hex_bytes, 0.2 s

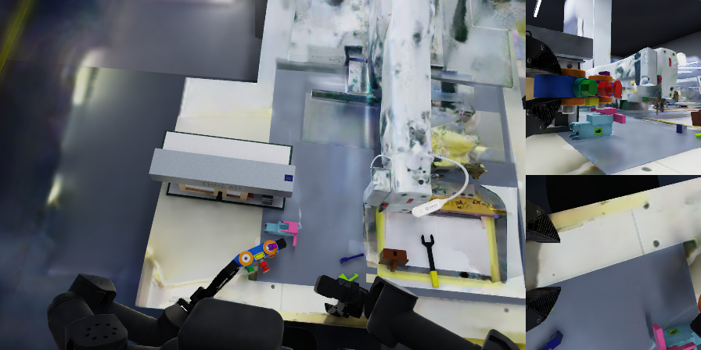R 224 1354 150, -23 96 18, 37 -9 92, 51. L -69 1337 233, 68 -5 73, 4 100 3, 26. Camera 1441, 1 93 37, 100 -1 0

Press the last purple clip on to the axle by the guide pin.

64C80C7FD7AB81EA198758067FF803800800800FFF
